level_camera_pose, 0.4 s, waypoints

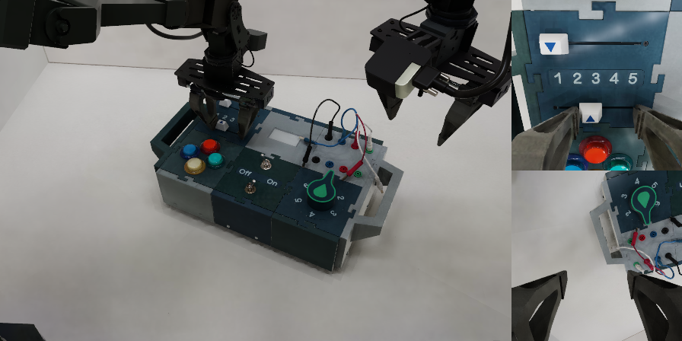R 191 380 423, 0 100 -1, -70 1 71, 63. L -56 514 572, 0 100 0, 90 0 -43, 46. Camera 617, -1 74 68, 100 2 0
R548595356500600499430501571063 L486628393500600500590500457046

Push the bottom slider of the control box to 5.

R548595356500600499430501571064 L496629389501600502590500456046
